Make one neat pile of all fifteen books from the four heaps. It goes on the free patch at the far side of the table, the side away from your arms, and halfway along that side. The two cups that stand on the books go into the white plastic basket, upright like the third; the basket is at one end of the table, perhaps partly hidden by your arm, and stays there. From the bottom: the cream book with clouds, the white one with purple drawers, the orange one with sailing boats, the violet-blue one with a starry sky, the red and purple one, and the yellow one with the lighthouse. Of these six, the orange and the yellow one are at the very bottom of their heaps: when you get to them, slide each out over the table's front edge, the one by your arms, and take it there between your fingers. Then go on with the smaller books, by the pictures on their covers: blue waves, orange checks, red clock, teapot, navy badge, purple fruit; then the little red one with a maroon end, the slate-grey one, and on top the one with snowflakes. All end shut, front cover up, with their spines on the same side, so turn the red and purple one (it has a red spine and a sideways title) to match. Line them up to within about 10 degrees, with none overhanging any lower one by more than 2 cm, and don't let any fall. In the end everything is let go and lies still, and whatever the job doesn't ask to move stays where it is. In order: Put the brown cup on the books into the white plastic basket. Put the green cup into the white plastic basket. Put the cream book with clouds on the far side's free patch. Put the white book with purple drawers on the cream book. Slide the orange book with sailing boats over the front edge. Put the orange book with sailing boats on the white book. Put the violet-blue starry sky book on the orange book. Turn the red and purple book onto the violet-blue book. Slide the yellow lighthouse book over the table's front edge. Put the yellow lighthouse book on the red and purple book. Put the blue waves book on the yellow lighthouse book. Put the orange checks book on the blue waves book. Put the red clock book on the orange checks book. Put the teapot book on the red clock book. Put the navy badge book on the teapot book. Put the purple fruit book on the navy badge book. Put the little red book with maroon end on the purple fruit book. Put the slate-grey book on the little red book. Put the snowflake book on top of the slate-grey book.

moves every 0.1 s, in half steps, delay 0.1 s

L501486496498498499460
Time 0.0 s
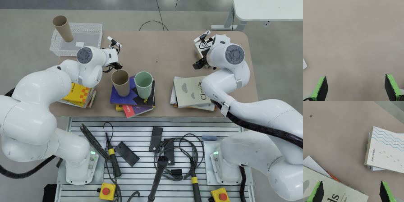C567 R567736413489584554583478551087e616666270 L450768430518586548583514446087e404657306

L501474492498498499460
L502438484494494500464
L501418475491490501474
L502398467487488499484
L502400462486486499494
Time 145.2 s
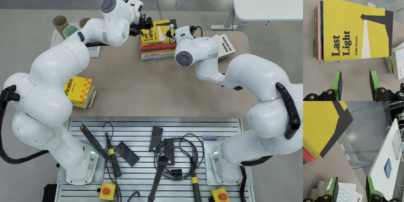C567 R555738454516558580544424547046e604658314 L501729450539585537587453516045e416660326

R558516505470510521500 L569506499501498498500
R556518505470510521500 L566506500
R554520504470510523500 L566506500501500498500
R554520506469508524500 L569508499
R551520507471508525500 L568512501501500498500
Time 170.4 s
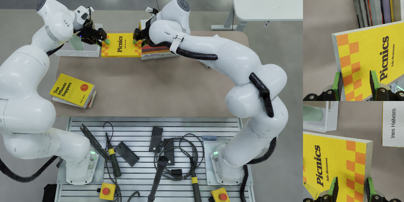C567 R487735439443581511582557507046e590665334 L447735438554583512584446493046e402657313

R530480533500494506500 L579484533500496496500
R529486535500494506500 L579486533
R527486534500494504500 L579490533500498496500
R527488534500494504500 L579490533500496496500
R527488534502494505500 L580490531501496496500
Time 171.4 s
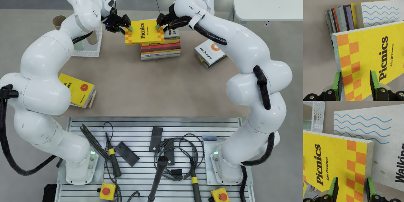C567 R516734460442581508581556515046e594668344 L476734457555582516583444498046e412661332

R527492536500494504500 L578494532501496496500
R529494537500494504500 L578496532
R524494533500494506500 L575496529501496496500
R504492519500496506500 L553494518
R497496514500498506500 L546498514
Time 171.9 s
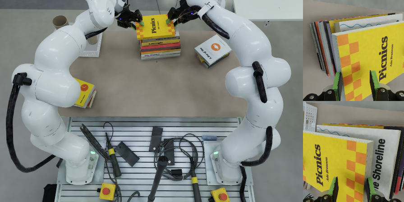C567 R529735470442581506581556517046e596672350 L489734465555581519582443501046e417665340

R496500511500496504500 L545500511
R501502513500496504500 L551502513
R496502511500496506500 L545500511501498496500
R484502502500498506500 L533502504
R477504498500498506500 L526504499
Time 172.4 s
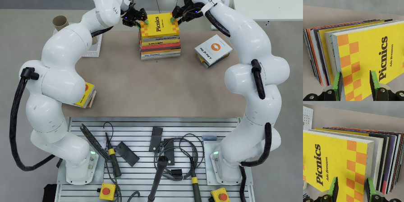C567 R534737474442581505581556518046e597674354 L494737469555581520582443501046e419667344

R475508497 L525508497
R475506497500498506500 L526508499
R478506496500498506500 L527506498
R478508496502498505500 L527508498
R476504495 L525504497
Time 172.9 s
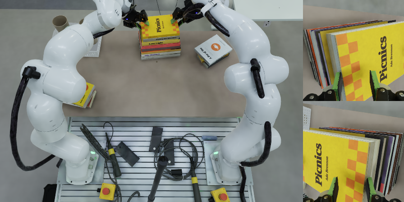C567 R534740474442581505580556519046e597674354 L494739469555581520582443502045e420668345

R474504494 L524504494
R474502494 L524504494
R474502494 L524504494
R474502494 L524504494
R474502494 L524504494
R474502494 L524504494
R474502494 L524504494
R474502494 L524504494
R474502494 L524504494
R474502494 L524504494
R474502494 L524504494
R474502494 L524504494
R474502494 L524504494
R490504498 L510506495
R504506500 L496508494
R516492502 L485494494
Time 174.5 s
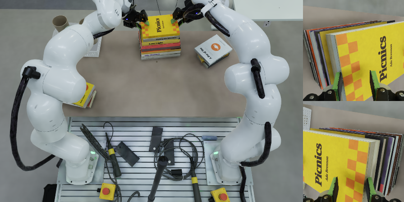C567 R534741474441581506580557519046e597674354 L494740469556580520582442501045e419667344

R526476506 L475476497
R507448494499500502500 L469446490
R485440479497502501500 L467440481499502502500
R458466464500504500500 L458466471499504502500
R450496457500506500500 L449494465499506502500
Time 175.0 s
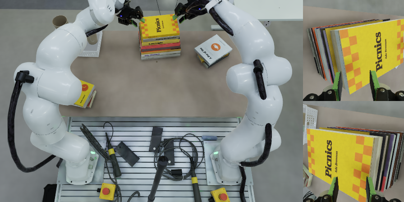C567 R534730471440580505579558518046e598672351 L486730466557580519582442500045e416664340

R447516454500508500500 L443514465499506502500
R448510456500508500500 L447508464500506500500
R449504454500506500500 L446502462498506499500
R449508454501506498500 L446506462498506499500
R448510456503508499500 L447506464499506502500
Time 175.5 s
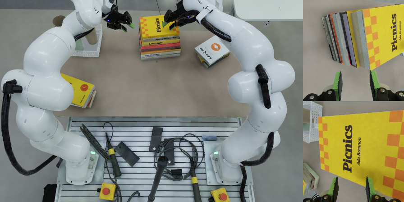C567 R519733460441581508581558512046e596667342 L471733457557581514582443496045e411661332

R448508456502508501500 L447506464499506502500
R451508455500506500500 L446506462499506502500
R450508457500506500500 L444506463499506502500
R448506456500506500500 L447508464501506503500
R449508454500508500500 L447508464500506500500
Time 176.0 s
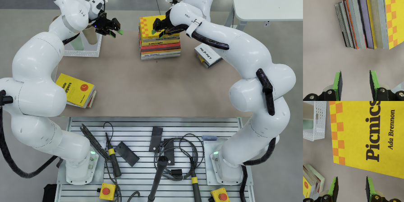C567 R505735448442581511581558508046e594664335 L458735449556582511583444491045e407659325

R451508455501508498500 L446508462500506500500
R448508456501506498500 L445506464499506502500
R447508454500506500500 L450504463499506502500
R450508457500508500500 L449506465499506502500
R452508458500508500500 L445508464499506502500
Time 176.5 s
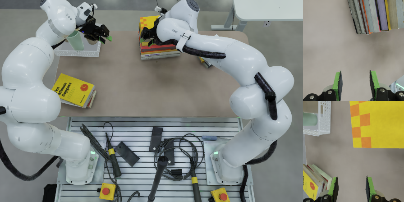C567 R493737438443581514582557503046e592663331 L445737441557582508582445488045e404658319

R448506456500506500500 L445508464499506502500
R450508457500506500500 L448506463499506502500
R450508457503506499500 L447506464501506503500
R448508456503506499500 L448506463501506503500
R448508456500508500500 L448506463499506502500
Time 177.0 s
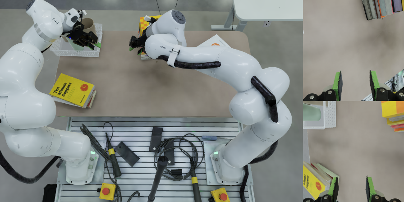C567 R477739425444581517582557498046e589663328 L430739432556583504582446483045e401657313

R449508459500508500500 L447508464499506502500
R448508458500506500500 L447508466499506502500
R448508458500506500500 L450508463499506502500
R449508459500506500500 L448506463499506502500
R447508460501508498500 L447506464499506502500
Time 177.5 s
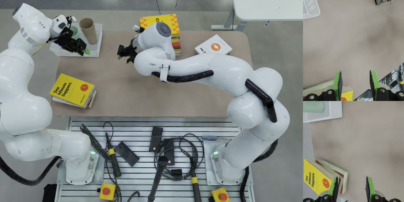C567 R463741414446582520582557492046e585664327 L416741423555584500582446479045e399657308

R445508459501508498500 L447506464499506502500
R447506460500506500500 L449508465499508502500
R449508461500506500500 L450508463501506503500
R449508461500506500500 L450508463499506502500
R445508459500508500500 L450506463500506500500
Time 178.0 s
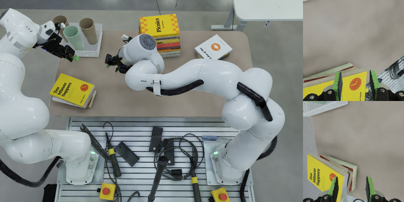C567 R449743402448582522582556487046e580666327 L403743414554584497581447474045e397657305

R446506462500508500500 L449506465499506502500
R448506463500506500500 L448506467501506503500
R446506462500506500500 L450506463499506502500
R447508460500506500500 L450508463499506502500
R445508459501506498500 L449508465499508502500
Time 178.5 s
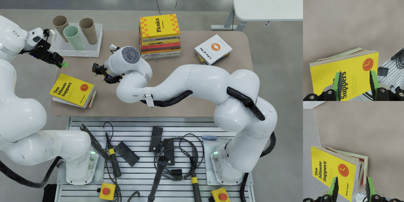C567 R437745392449582524581556482046e573669327 L390744406553584494580448470045e396657303

R447506460500506500500 L453506467499506502500
R469502480 L469504480
R476504484500504500500 L474504484499504502500
R476502484 L477504482
R465504474500504500500 L469504480499504502500
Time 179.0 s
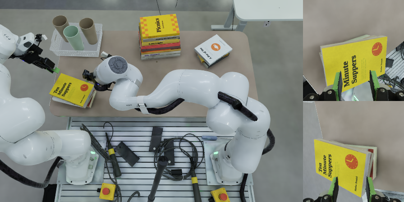C567 R426746384450582527580556478046e566672326 L380746400552585491579448467045e395658302

R477504482 L478502485
R486502492 L485502490
R487500490 L487502490
R485502488500502500500 L485502490500502500500
R488502491 L488502491
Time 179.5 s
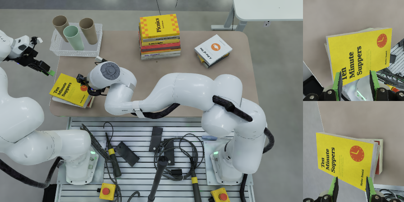C567 R421747380450582527580556477046e563674325 L376746397552585491579449466045e395658302

R490500494 L488502491
R488500491 L488502491499502502500
R488502491500502500500 L488502491
R491502495 L493500495
L495500496
